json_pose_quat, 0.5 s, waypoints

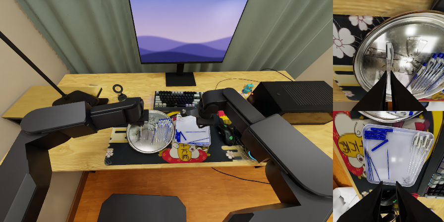R 591 -317 87, 0 0 -100, 100 0 0, 29. L 607 -16 32, -3 -1 -100, 10 -99 1, 7. Base. Camera 298 -162 594, 58 2 -81, 4 -100 0
{"right": {"position": [0.591, -0.317, 0.087], "rotation": [0.001, -0.709, -0.706, 0.001], "gripper": 0.029}, "left": {"position": [0.607, -0.016, 0.032], "rotation": [0.006, 0.998, 0.052, -0.015], "gripper": 0.007}, "base": [0.000, 0.000, 0.000]}

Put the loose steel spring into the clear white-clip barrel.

{"right": {"position": [0.590, -0.317, 0.087], "rotation": [-0.001, -0.705, -0.709, 0.004], "gripper": 0.030}, "left": {"position": [0.610, -0.015, 0.047], "rotation": [-0.002, 0.999, 0.053, -0.001], "gripper": 0.000}}
